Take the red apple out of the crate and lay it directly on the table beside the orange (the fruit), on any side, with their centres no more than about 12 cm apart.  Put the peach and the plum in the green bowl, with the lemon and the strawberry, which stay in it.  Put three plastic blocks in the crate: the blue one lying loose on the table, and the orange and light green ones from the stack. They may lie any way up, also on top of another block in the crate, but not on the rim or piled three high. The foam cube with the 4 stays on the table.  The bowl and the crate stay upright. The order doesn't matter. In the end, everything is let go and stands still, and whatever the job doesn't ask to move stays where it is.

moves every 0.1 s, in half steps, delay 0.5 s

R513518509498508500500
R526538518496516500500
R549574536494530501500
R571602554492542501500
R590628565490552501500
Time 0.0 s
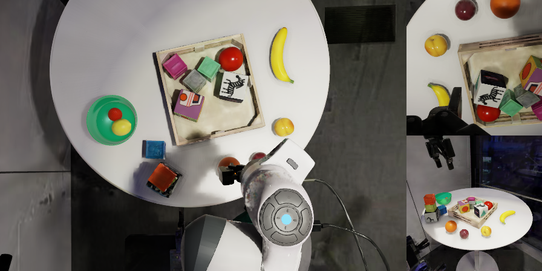C585 R522708253501598520400502495087e503644121

R598642572488558501500
R601648576488560501500
R599648576488560501500
R597644578488560503500
R595644580488560505500
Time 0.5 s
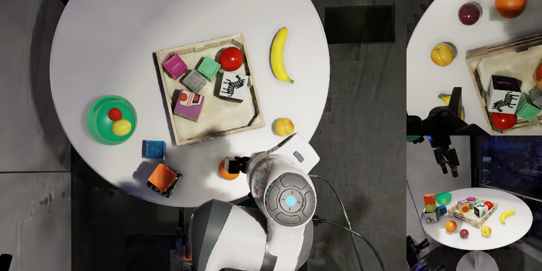C585 R527718257502599517400501509087e503643128

R589642581491560507500
R583640579491558509500
R570628568493552507500
R557616561495546506500
R540594547498536504500
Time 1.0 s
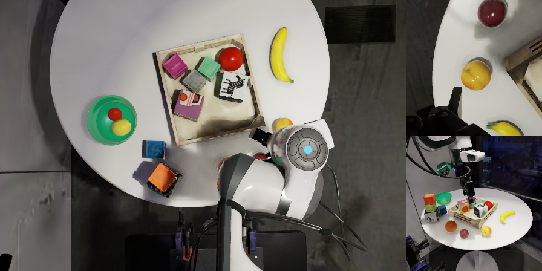C585 R543746267505600507411501545087e506641154

R527574536500528504500
R516552525500518504500
R512536519502512502500
R510518517502508502500
R507506515
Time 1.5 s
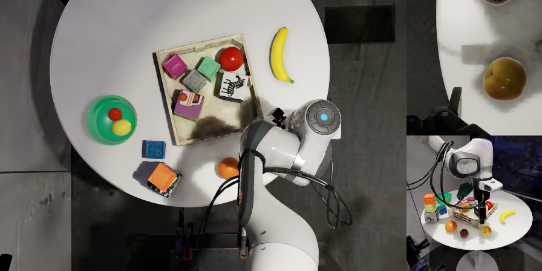C585 R556772276502600500430501571087e512648180

R507498513
R507496513
R507496511
R505498508
R504500506
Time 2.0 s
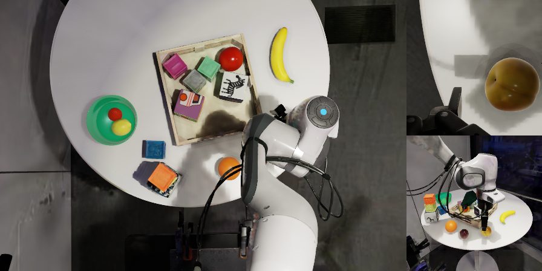C585 R557782278501600499436501577087e514652188

R503500506
R503500506
R503500506
R503500506
R503500506
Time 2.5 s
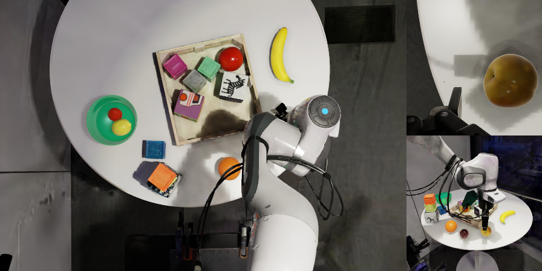C585 R558781279500600499437501577087e514653188

R503500506
R502500504
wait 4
R500514504
R499526508
R499538510
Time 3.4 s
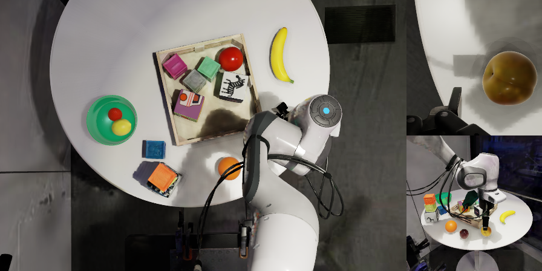C585 R558781280500600500437500578087e514653189

R499546512
R499550510
R499550508
R501548506
R500546504
R500538504
R500530504
R499518506502496500460
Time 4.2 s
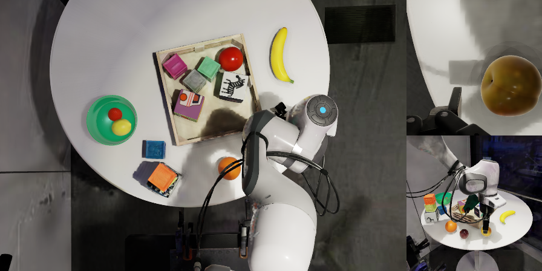C585 R558788281500600499438501579087e515656193

R499510506502494500460
R498502504502494500460
R498500504502494500460
R498498502502496500460
R498500500502496500460
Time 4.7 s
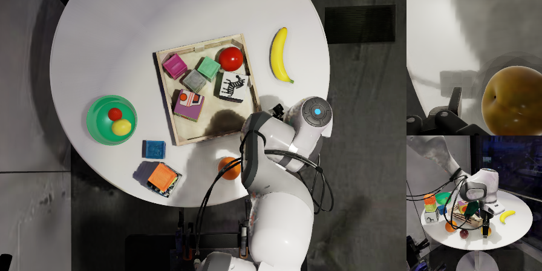C585 R558796281500600499439501579086e516659197

R498500500502496500460
R496466494502496500460
R493432491
R491402489
R487380485
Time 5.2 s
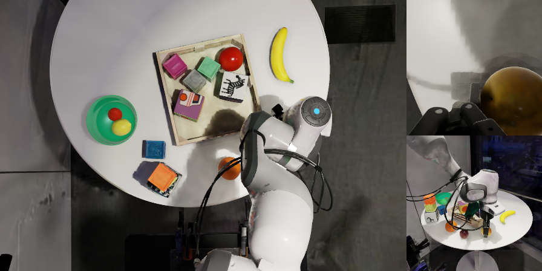C585 R559797281501600499439501579059e516659197

R460376481498500500490
R434380478496502500490
R390396477496506498490
R355410474496508496490
R329428471496508496490
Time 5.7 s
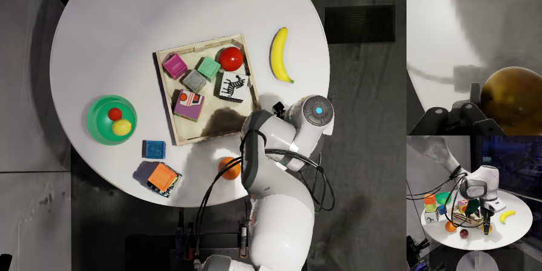C585 R558791283500600501439499579059e515657195

R319440467496508496490
R318450465496510496490
R324458465496510496490
R329468467496510496490
R331474470496510494490
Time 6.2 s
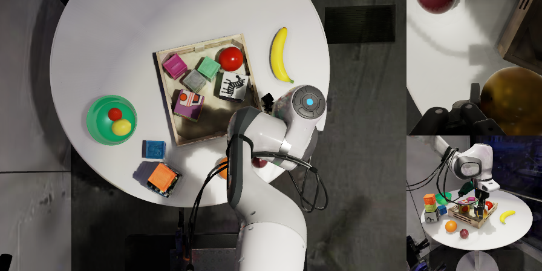C585 R543772285499600502442498582059e510650185

R333482472497510494490
R335486476497512494490
R336490478497512494490
R338492486497512494490
R339498492497510492490
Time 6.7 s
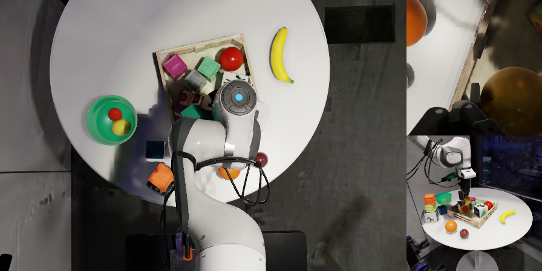C585 R506765286497600501448498586059e502646177

R337508498497510492490
R338520504497510492490
R336528508497510492490
R342538511495510492490
R349544513495510492490
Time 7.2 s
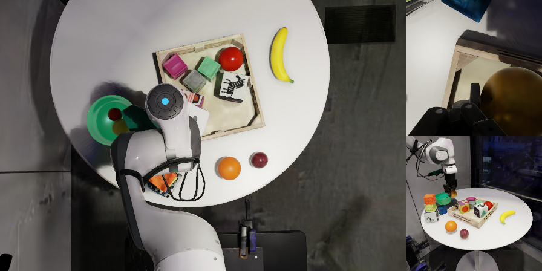C585 R471763284497600501456497590059e495646177

R371554513497510492490
R393560515497508492490
R429562514499506492490
R457562516499504494490
R483554515501502494490
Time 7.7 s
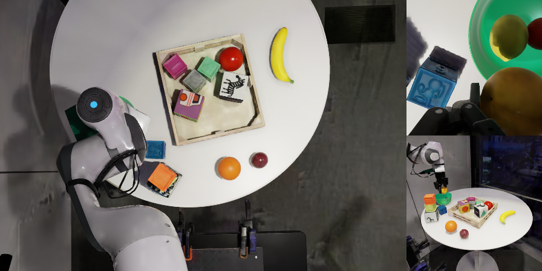C585 R437766283497600501462498593059e487651184

R495544514503500494490
R501526512503500494490
R503512508504498496490
R503502508506498496490
R503498506506498496490
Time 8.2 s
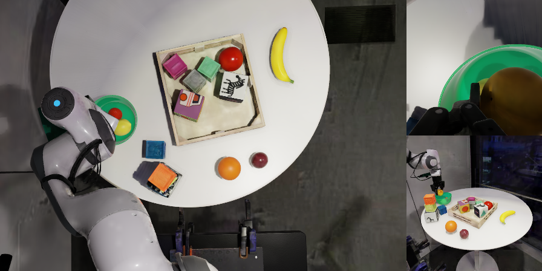C585 R419778283498600498468501595059e478659193

R504496504504498496490
R504498504504496496490
R504498504504496496490
R504498504504496496490
R504498502504496496490
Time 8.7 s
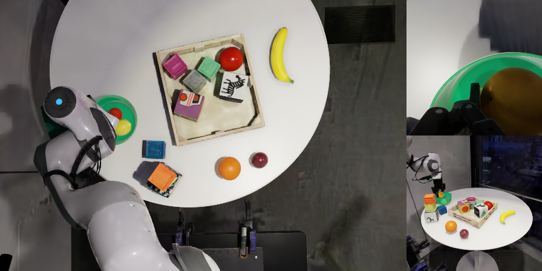C585 R419782285498600498469501595059e477662196

R504498502504496496490
R504498502504498496490
R504498502504498496490
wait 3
R504510500
R504520498
R504532498
R506540496
R506538496
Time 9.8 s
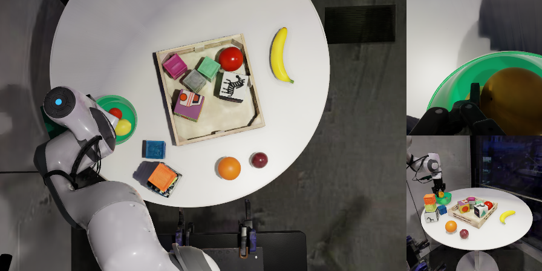C585 R419782285499600499468501595059e477662196

R506532496
R506520496500500498517
R506512496500500498517
R506506496502500498517
R504502496502500498511
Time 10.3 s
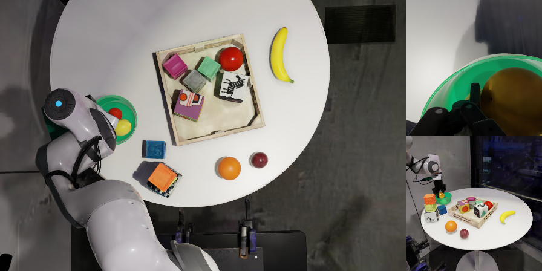C585 R419786285499600500468500595059e476663197

R504502496
R504502496
R506502496
R506502496
R506502496
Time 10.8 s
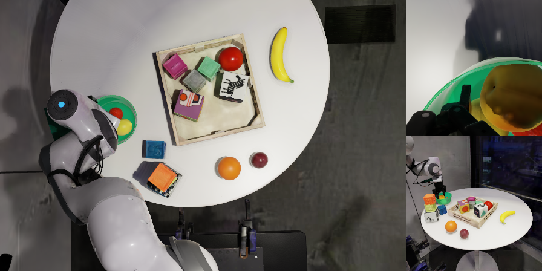C585 R419789285500600499468501595074e475664198

R506502496
R506502496
R506502496
R504502496
R504500496
R502500496
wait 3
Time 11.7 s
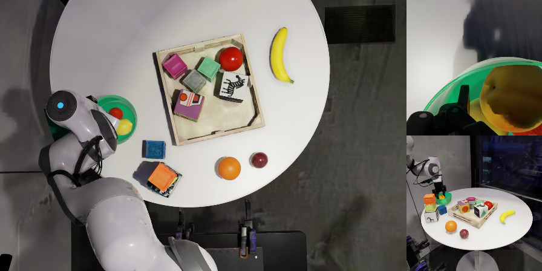C585 R419789285500600500468500595076e475664198

hold
R502496498
R502496498
R502496500
R505462494
R507428489
R509408489
R513398487498498500500
R536406497496494500500
R561418507494488501500
R603432529494482501512
R632440547494478501512
R654448559492474503509
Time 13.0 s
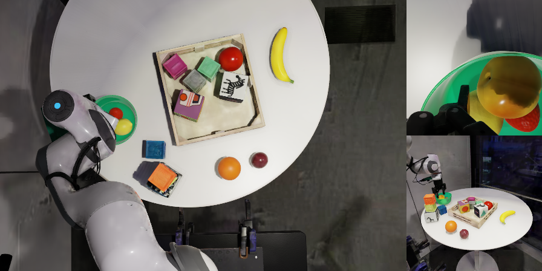C585 R419782286500600502468498595076e476662195

R658454565492474503500
R654462567492472505500
R646468570492472505500
R643476572493470507500
R639482578493470507500
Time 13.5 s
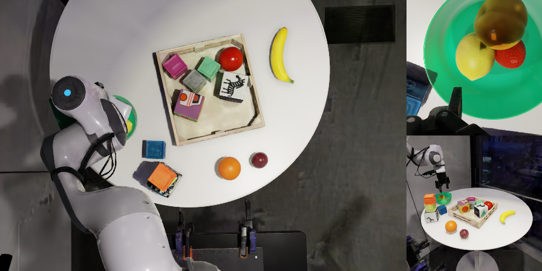C585 R434769293502600503461498592087e482657192

R640494584491470507500
R638502591491472507500
R639512595493472509500
R639516598493470509500
R631524595493472509500
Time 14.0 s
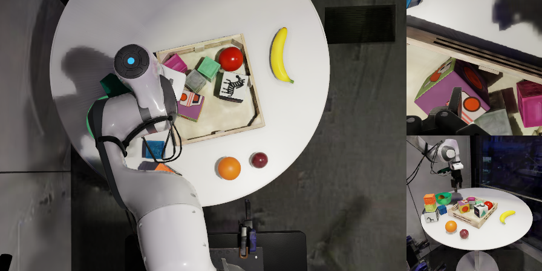C585 R467763307504600503448499585087e491657194

R622530592493472509500
R597538582495476508500
R579546574495478508500
R545554554495482510500
R520558540495486510500
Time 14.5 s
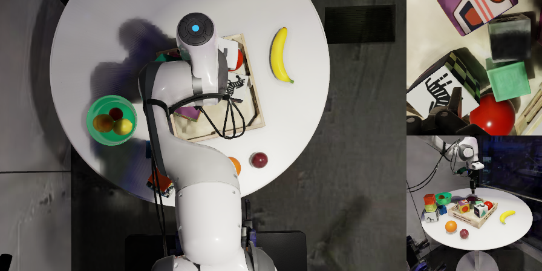C585 R498762321504600502435501576087e499663203

R500552528497490510500
R490546519497492510500
R487526517499494510500
R487512515499494510500
R487504515501494508500
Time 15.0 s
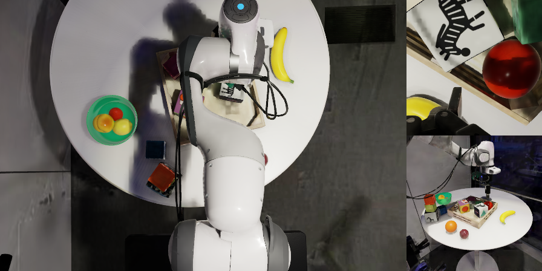C585 R518769332504600501427502569087e506675214

R487500515501494508500
R487502513501496508500
R489502511501496508500
R489504511499496508500
R491504511499496508500
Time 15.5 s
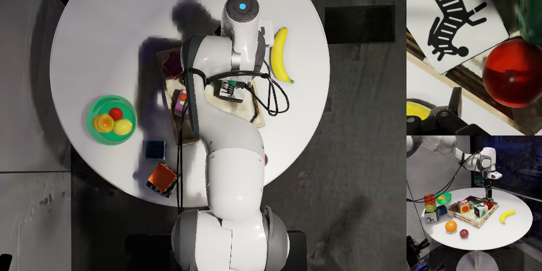C585 R519776334504600500426503567087e507680217

R491504511499496508500
R491504509499496508500
R491504509499496508500
R491504509499496508500
R491504509499496508500
R491504509499496508500
R491504509499496508500
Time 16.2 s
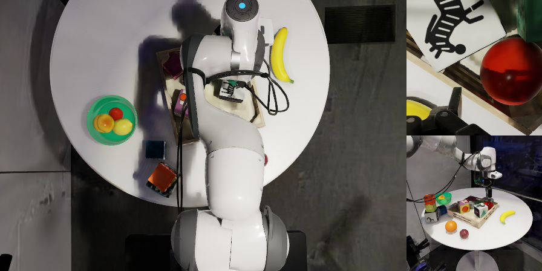C585 R519776334504600500426503567087e507681217

R491504507499496508500
R494504503499496506500
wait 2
R500498498
R500496496
R500498496
R498498496
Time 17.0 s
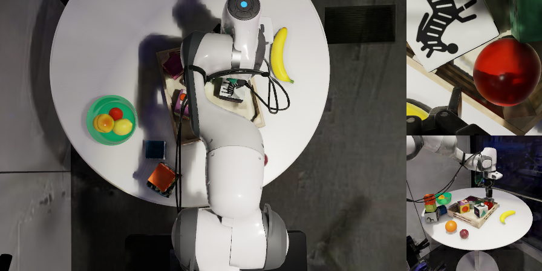C585 R518777336502600501425501566087e507682218

R498498496
R498498496
R498498496
R496508496
R494518499
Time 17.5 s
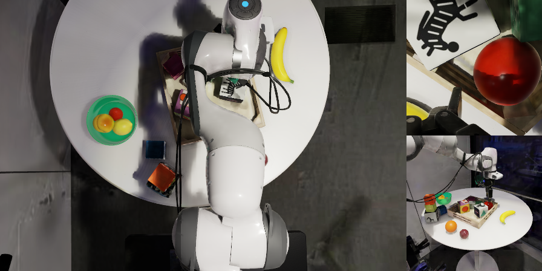C585 R518777336501600500424501565087e507683218

R496528500
R496534500
R496536502
R497534506
R499534508
R499534510
R499534510
R499534508
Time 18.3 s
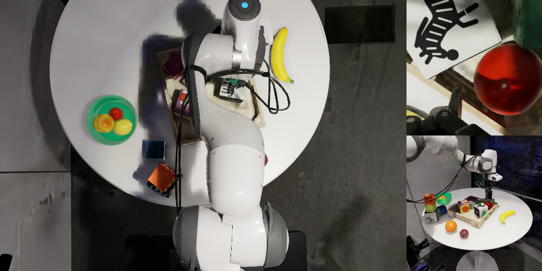C585 R517780335500600499424501565087e507684219

R499534508
R499534508
R499532508
R499530506
R499522506504502500460
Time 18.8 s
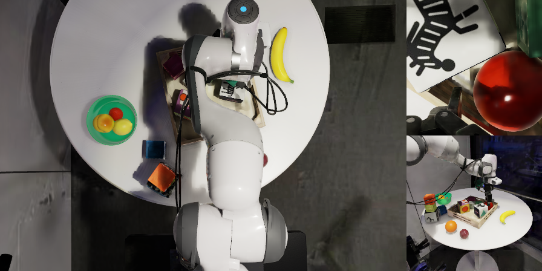C585 R517786334500600498424502565087e507686220

R499514506504502500460
R499506508504502500460
R499504508504500500460
R499504508504500500460
R499504508504500500460
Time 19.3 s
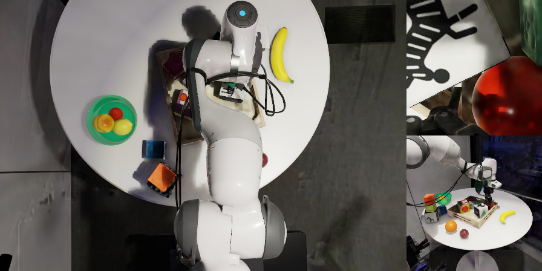C585 R517792335500600498424501565086e507689221

R499504508
R499504508
R501504506
R500504504
hold
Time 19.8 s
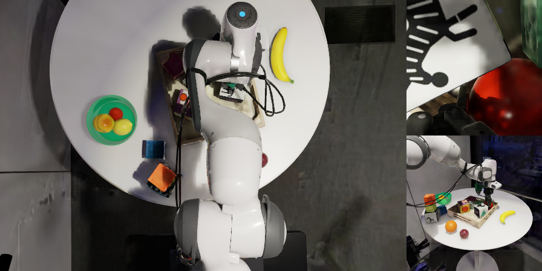C585 R517792335500600498424501565077e507689221

hold
hold
hold
hold
R500504498
R500504498
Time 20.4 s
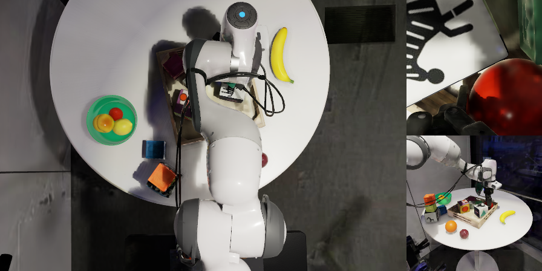C585 R517792336500600499424500565077e507689221

R500504498
R500504498
R499470492
R499434486
R499396486
R499362484
R498358476
R497364470496502500490
R493384444496504500490
R489402419494506501490
R481420369492508501490
R473428328492510499490
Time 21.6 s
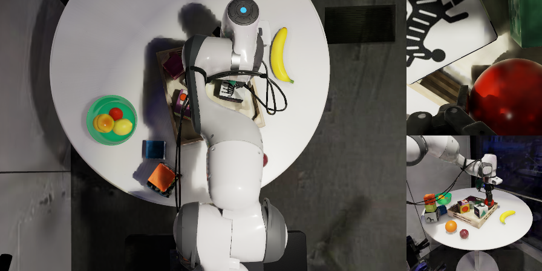C585 R517782337500600502424499565077e507685219

R469440298494510499490
R465452278496512498490
R466466266498512498490
R470480262500514498490
R472492264500514498490
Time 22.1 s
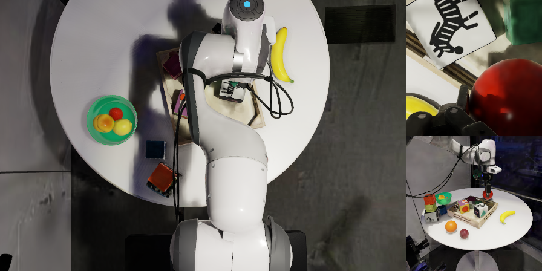C585 R516766331499600502425498566077e506673211

R472498268502514498490
R473506274502512498490
R473512279502512498490
R474522285504512498490
R472532292504512498490
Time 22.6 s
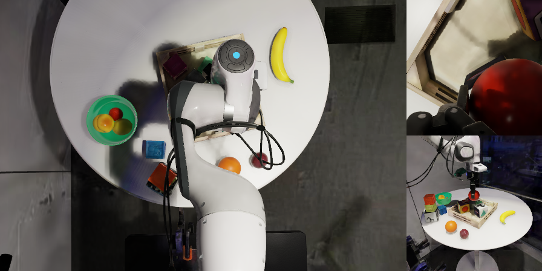C585 R509761300499600499428500569077e504652188

R473544306506512497490
R474554320506512497490
R479562351506510497490
R482568381504510498490
R487564421504508498490
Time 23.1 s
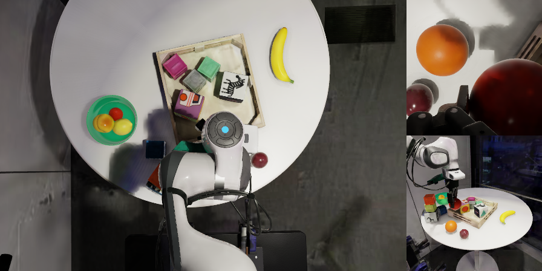C585 R504766264499600498432501573077e502642162

R492560453504508500490
R494548476502506500490
R495540488
R496526496
R494514499
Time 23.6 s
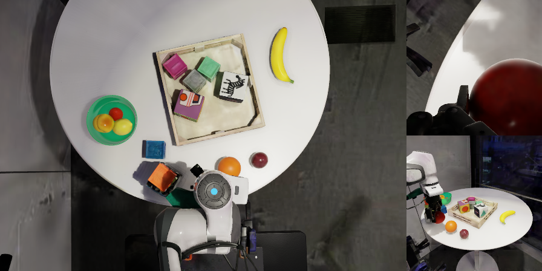C585 R500780237500600499435501576077e501640146

R494504499
R494498499
R494496501
R494496501
R494496499
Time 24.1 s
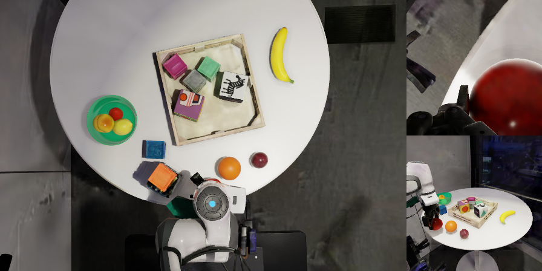C585 R499788233500600500435500576077e501640150

R494496499
R494496499
R494496499
R494496499
R494496499
R496496498
R498496498
R500496500
R500496500
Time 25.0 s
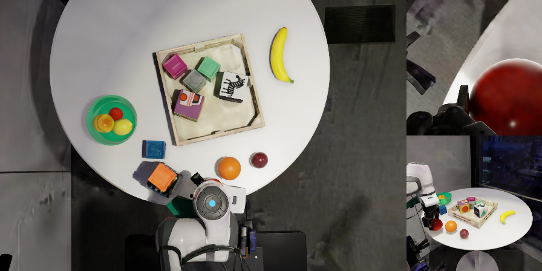C585 R499789233500600500436500577077e501640151

R500496500
R500496500
R500496500
R500496500
R500496500
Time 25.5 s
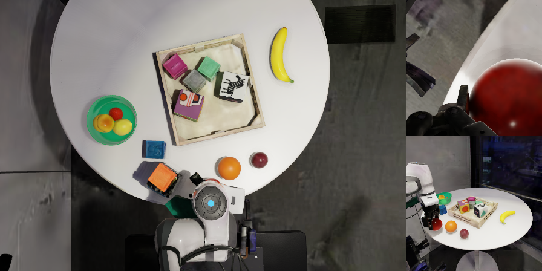C585 R499789233500600500437500578077e501640151

R500496498
R502496498
R502498498
R502498496
R502498496
R502498496
R502512496
R502524496
R502532496
R502538496
R502534500500500500514
R500528500502500500511
R500522502502500500511
R500516502502500500505
R500516502
R500514502
R500514502
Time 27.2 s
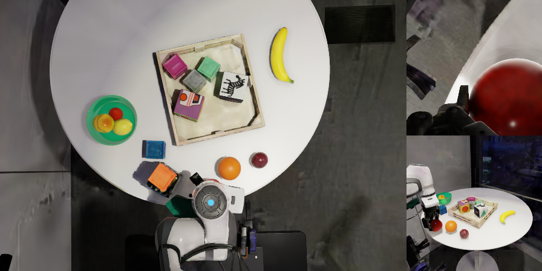C585 R499791232500600499437501578079e501641153

R500514502
R500514502
R500514502
R502514500
R502512498
R502508498
R502504498
hold
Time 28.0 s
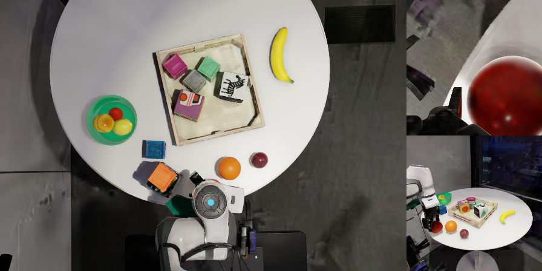C585 R499792233500600500437500578087e501641155

hold
hold
R501464494
R503430488
R511406493
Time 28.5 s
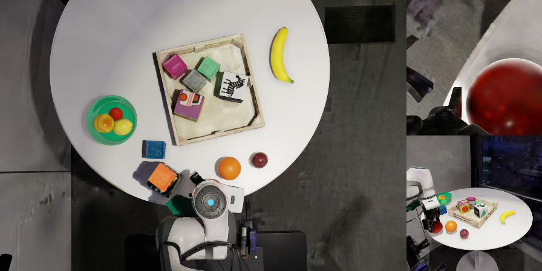C585 R499793233500600500437500578087e501641156

R520388500
R556382523
R592384542
R632402563
R659422577
R665456580496496498500
R661484581492494497500
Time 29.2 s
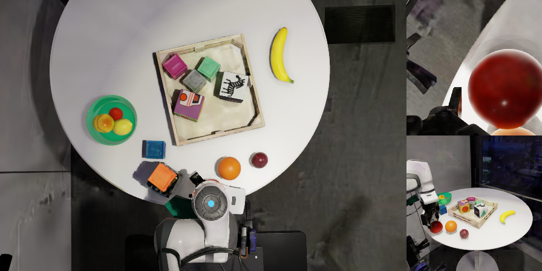C585 R499784233500600500437500578087e501640147

R637520571490494497500
R616544562490494497500
R580562545490494497500
R555570535492494497500
R534564525494494499500
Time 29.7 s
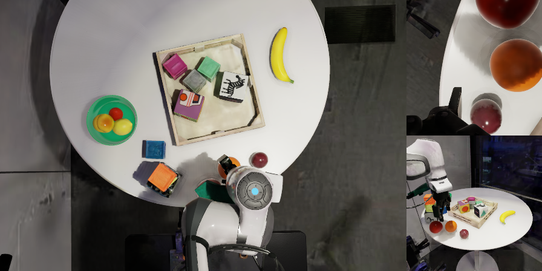C585 R521768246499600505439496579087e503641143

R522554518496494498500
R517532515
R515514511
R513500511
R511494509
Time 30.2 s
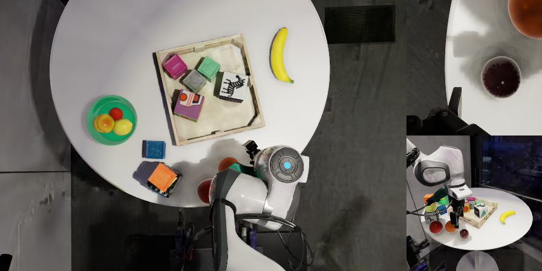C585 R536776254500600501439499579087e507642160

R511492509
R511494507
R510494505
R510494505
R510494505
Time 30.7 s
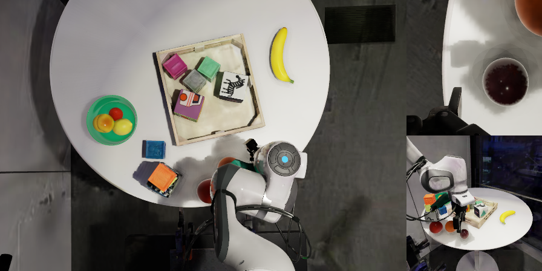C585 R537782255501600499439501579087e508643168

R510494505
R510496505
R510496503
R508498501
R506500499
R506500499
R506500499
R504500500
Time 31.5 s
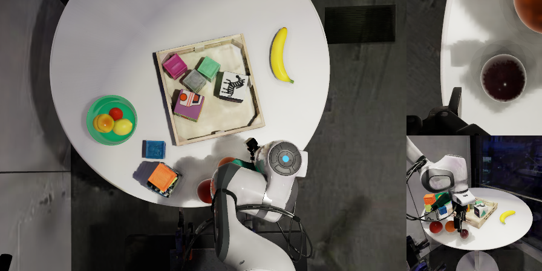C585 R538782256501600500438500578087e508643168

hold
hold
hold
hold
hold
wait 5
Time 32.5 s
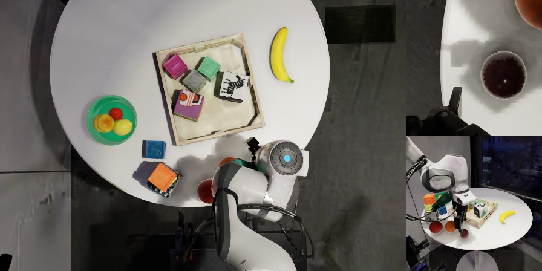C585 R538782256501600500437500578087e508643168

hold
R500516500
R500534500
R500550502
R500562504
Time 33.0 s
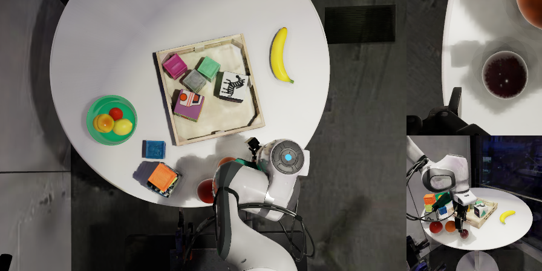C585 R539782256501600499437501578087e508644169

R501564506
R501562506
R499550508
R497540508
R497526510506500499460
R495514510506500499460
R495506510506500499460
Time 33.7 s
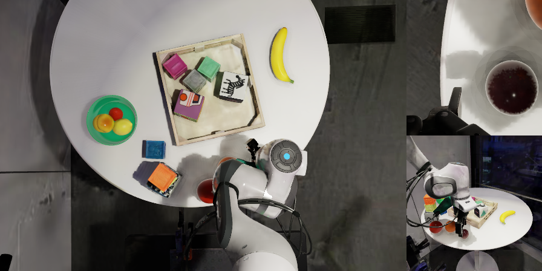C585 R539790255500600498437502578087e509645174

R495502510506498499460
R495500510506498497460
R497500508506498497460
R497502508504500498460
R497502506504500498460
